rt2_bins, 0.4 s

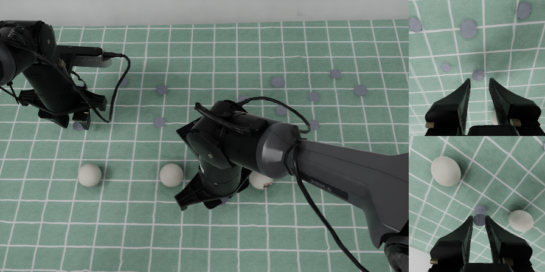R 248 -11 40, 2 0 -100, 52 -85 1, 24. L 396 251 29, 1 1 -100, -9 -100 -1, 34. Camera 10 -13 689, 47 4 -88, 0 -100 -4

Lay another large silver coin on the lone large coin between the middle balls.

0 128 128 127 128 128 128 220 127 127 126 128 130 129 171
